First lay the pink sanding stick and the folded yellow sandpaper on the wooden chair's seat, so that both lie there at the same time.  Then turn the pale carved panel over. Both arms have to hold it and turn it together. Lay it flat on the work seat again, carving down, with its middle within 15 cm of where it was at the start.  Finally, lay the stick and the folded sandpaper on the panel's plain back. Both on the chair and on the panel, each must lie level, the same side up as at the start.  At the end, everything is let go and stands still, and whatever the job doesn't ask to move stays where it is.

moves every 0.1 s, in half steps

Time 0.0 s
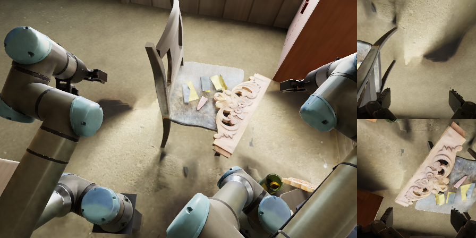C559 R604645369503587549400502501088 L425645378501588548400498506088

L528512496496502501500
L555526492494504500500
L597544486489506501500
L614554485487508502500
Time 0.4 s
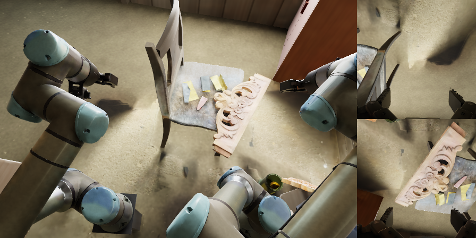C559 R604645369503587549400502501088 L437650376502590544400498509088

L633562485484510503460
L634566487482510503460
L635568490482510503461
L635568496482510503479
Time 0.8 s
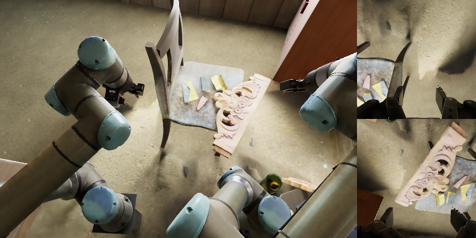C559 R604645369503587549400502501088 L461661374503594534401498515050

L636572501484512503495
L634574506485512502500
L630576513484512503500
L630576520482512503500
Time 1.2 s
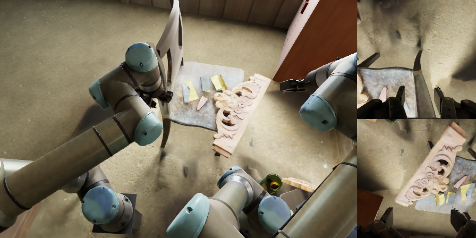C559 R604645369503587549400502501088 L484674375504597524403498523048

L626578531484512503500
L624580539484514503500
L615582555486514504500
L610582564484516503500
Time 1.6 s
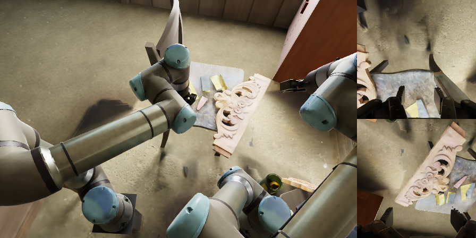C559 R604645369503587549400502501088 L506689383503599515405498531048

L595584580487516502500
L585584591489516503500
L572584604491516503500
L567582609490516505500
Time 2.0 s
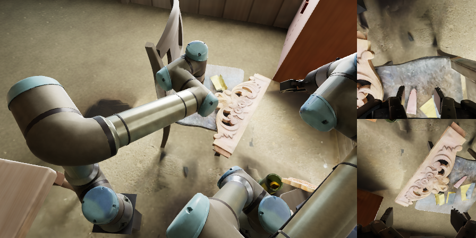C559 R604645369503587549400502501088 L521703400502600507409499541048

L562582610491516503500
L562582610491514503500
L557590599492512504500
L552596589492512504500
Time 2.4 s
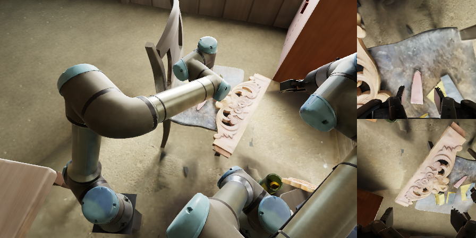C559 R604645369503587549400502501088 L532718419500600502413499548048

L539606564495508503500
L531606549497506501500
L519590527
L513572519
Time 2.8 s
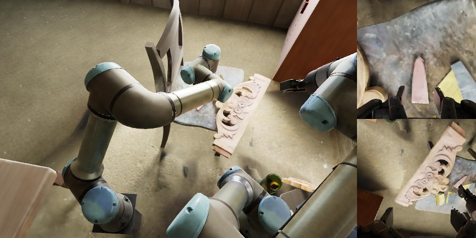C559 R604645369503587549400502501088 L538736427500600500414499552048

L504538508
L501520504
hold
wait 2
L494520500
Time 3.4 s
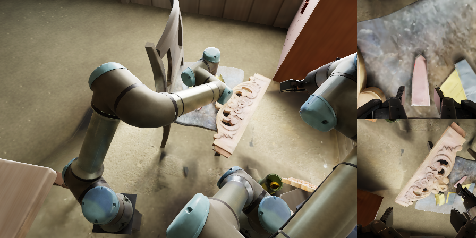C559 R604645369503587549400502501088 L538739427500600500414499552048

L492538500
L492548500
L496544501
L496534499
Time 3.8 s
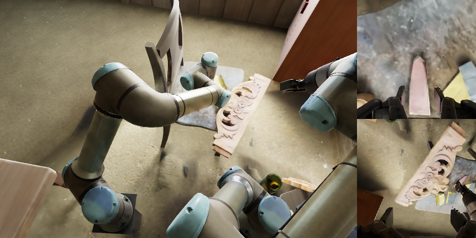C559 R604645369503587549400502501088 L537746427500600500414499552048

L498526499
L498514499
L500508500
L500502500500500500460
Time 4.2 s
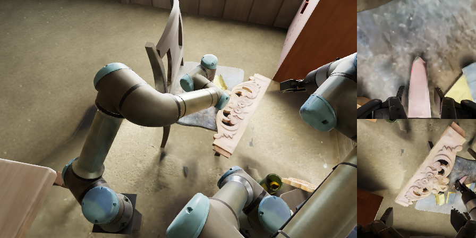C559 R604645369503587549400502501088 L537749427500600500414499552048

L498502499500500500460
L498502499498500499461
L498500499500500500475
L500500500500500500475
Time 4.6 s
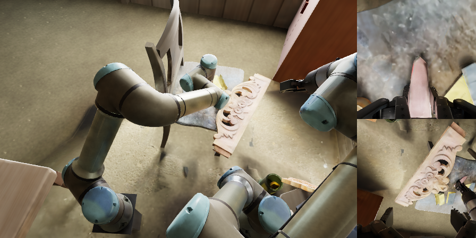C559 R604645369503587549400502501088 L537749427500600500414500552033

L500500500500500500475
hold
L501474498
L500450500
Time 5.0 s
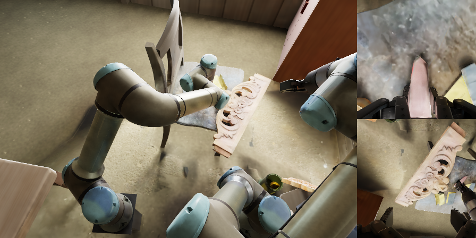C559 R604645369503587549400502501088 L537747427499600500414499552033

L493410489500498500490
L485392481501494498490
L458400445501484498490
L438422418500478500490
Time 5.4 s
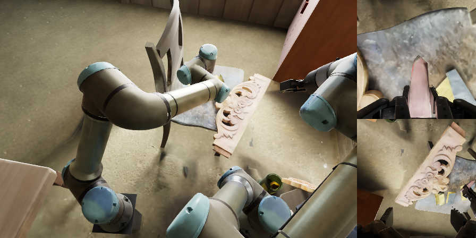C559 R604645369503587549400502501088 L532731421500600500411500546033

L417456390500472500490
L412474385500470500490
L405490380501466498490
L407488381501466498490
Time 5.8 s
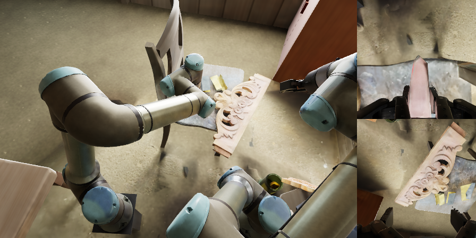C559 R604645369503587549400502501088 L515727401499600500404500528033

L401490387501466498490
L395490392500466500490
L384492403500466500490
L379492412500466500490
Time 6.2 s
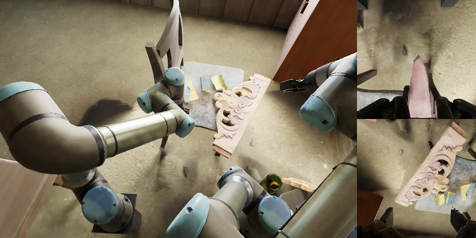C559 R604645369503587549400502501088 L496725382499600500400499507033

L368494427501464498490
L363494436500464500490
L355494446500464500490
L356496453500464500490
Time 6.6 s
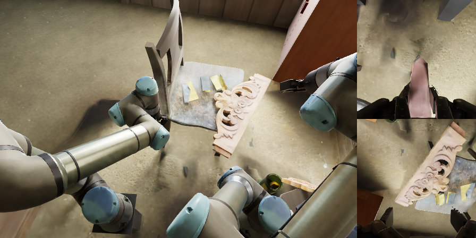C559 R604645369503587549400502501088 L471725370499600500401499485033

L351496466501464498490
L350498472500466500490
L349498480500466500490
L348500482500466500490
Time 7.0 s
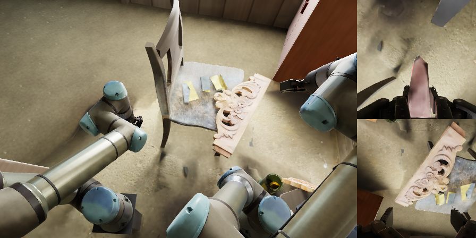C559 R604645369503587549400502501088 L444725366500600500407499464033

L347500486500466500490
L348500484500468500490
L349502480500468500490
L348504476500466500490
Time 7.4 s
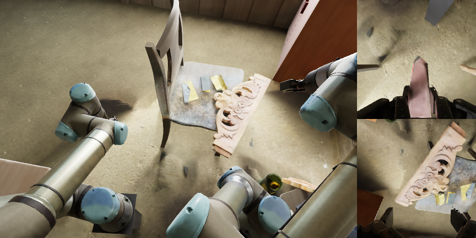C559 R604645369503587549400502501088 L416725363500600500416499445033

L350506470500466500490
L351506466500466500490
L353506460500468500490
L354508459500466500490
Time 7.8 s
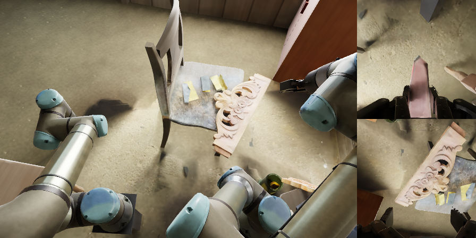C559 R604645369503587549400502501088 L390726356500600499429499429033

L356510451502466501490
L358514445502466501490
L360514438500468500490
L363516434501466498490
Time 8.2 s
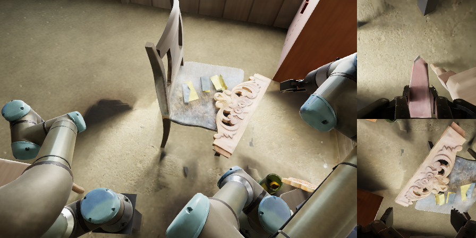C559 R604645369503587549400502501088 L364729346500600499446499416033

L366518427501466498490
L369520423502466501490
L369520423500468500490
L371518424500468500490
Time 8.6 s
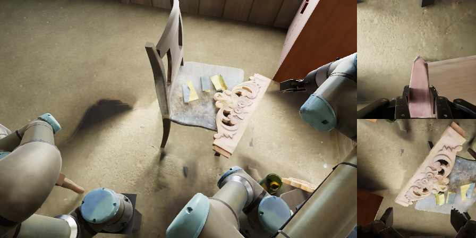C559 R604645369503587549400502501088 L340732332500600500465500406033

L376526428500470500490
L384534430500472500490
L410560447500480500490
L435576461500486500490
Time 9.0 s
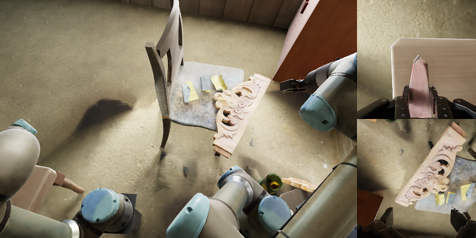C559 R604645369503587549400502501088 L321740321500600500480500402033

L468582482
L483572488
L495548496
L499532497
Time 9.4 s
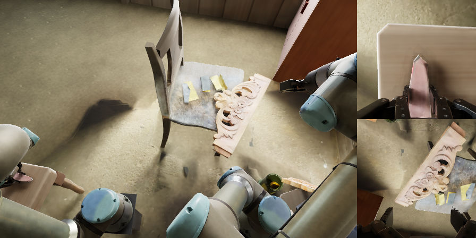C559 R604645369503587549400502501088 L318752319500600500482500402033

L500512500500500500517
L500506500500500500517
L500500500500500500517
L500500500500500500511
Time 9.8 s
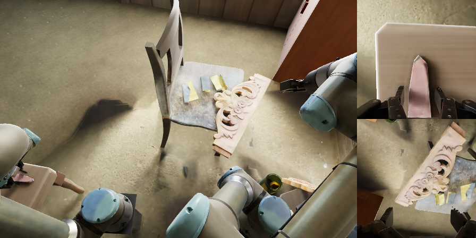C559 R604645369503587549400502501088 L318753319500600499482499402050

hold
hold
L500474500
L502448501
L517410512502504501500
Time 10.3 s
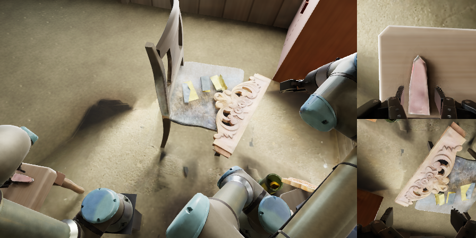C559 R604645369503587549400502501088 L318747319500600499482499402050

L535396523
L573408548501510503525
L600432563501514503525
L625462575501518504524
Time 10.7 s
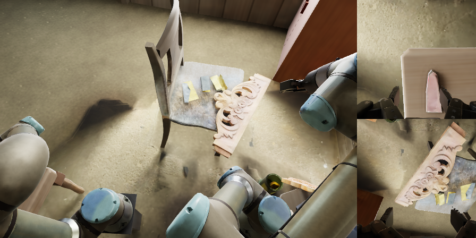C559 R604645369503587549400502501088 L332733327499600500475500403070

L629472578501518504511
L632482579501518504500
L632482579503518503500
L636482576503518503500
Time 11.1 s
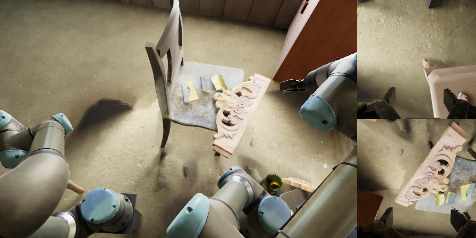C559 R604645369503587549400502501088 L355729341497600502465500406075

L637482572501518503500
L639484566501518504500
L640486561501518504500
L645488554503518505500
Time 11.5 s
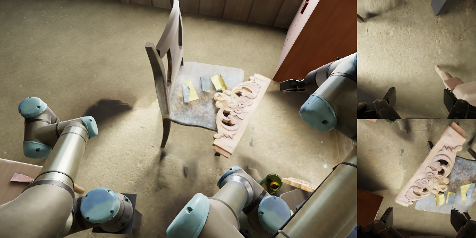C559 R604645369503587549400502501088 L380726353494600503454500411075

L648490550503518503500
L650492543503518503500
L649492538501518503500
L652494531501518503500
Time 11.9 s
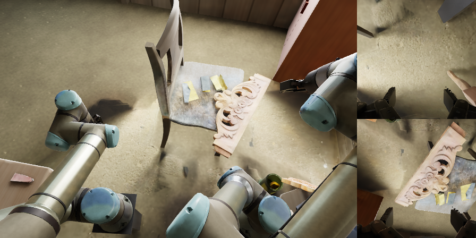C559 R604645369503587549400502501088 L407725361493600505445500417075

L653496527503518503500
L655498521503518503500
L653498519503518505500
L653498514501518503500
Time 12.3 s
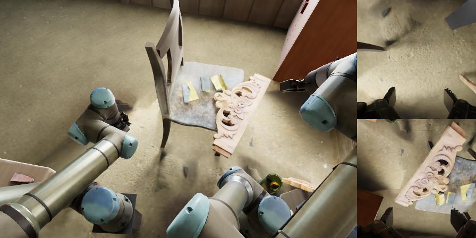C559 R604645369503587549400502501088 L435724365491599507436500423075

L655498515503518503500
L653498520503518503500
L654498529503518503500
L651498541503518503500
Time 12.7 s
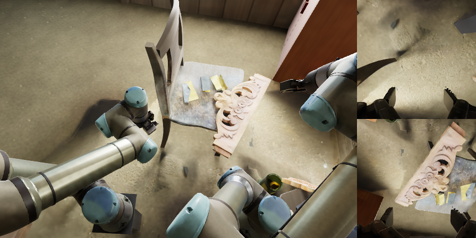C559 R604645369503587549400502501088 L462724369491599510427500431075

L649500546503518503500
L643500557503518503500
L642500563503520503500
L636500574504520501500
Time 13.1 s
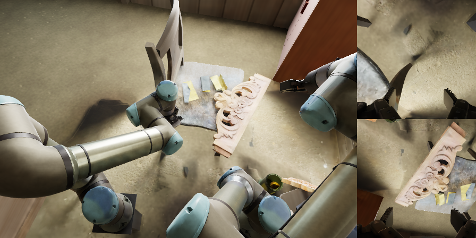C559 R604645369503587549400502501088 L488724379490599513420500440075

L634500580504520501500
L627500590504518501500
L626498594503518503500
L617500602503518503500
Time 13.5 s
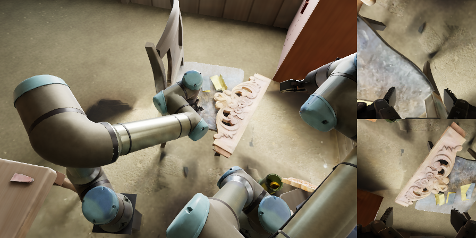C559 R604645369503587549400502501088 L511724396491598517414500450075

L614500605503518503500
L606500611504518501500
L603498614504518501500
L600500617504518501500
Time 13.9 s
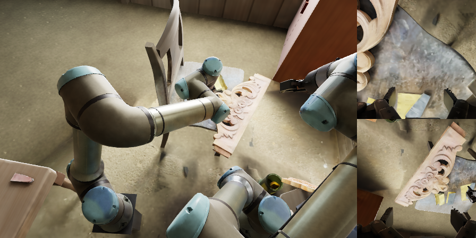C559 R604645369503587549400502501088 L531724416492598520408501460075

L600500617503518503500
L599502619503518503500
L600500617503518503500
L600504617504518501500
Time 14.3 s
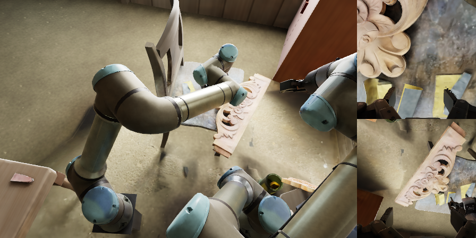C559 R604645369503587549400502501088 L549723437493597523404500471075

L598508615504516501500
L584534602502514501500
L572556585501510503500
L542568553499506502500
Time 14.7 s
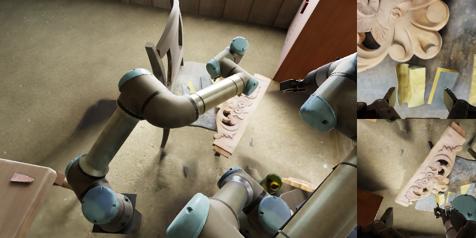C559 R604645369503587549400502501088 L564730454494597525402500478075

L526564531
L505540510
L505518506
hold
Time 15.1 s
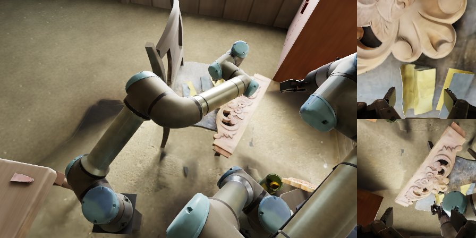C559 R604645369503587549400502501088 L566736457494597525402500479075

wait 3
L496516511
L495530522
L494546525
L498548520
